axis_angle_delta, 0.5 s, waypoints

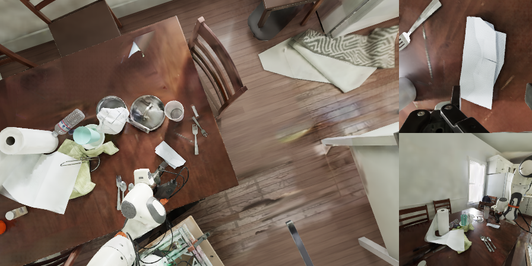R 384 -343 131, 17 -42 -89, -35 82 -45, 66. Camera 380 -548 1429, 4 -3 -100, -56 -83 0

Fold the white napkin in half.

position: -1.3 2.0 1.6; rotation: 0.91 0.28 0.31 2.3; gripper: 7.0
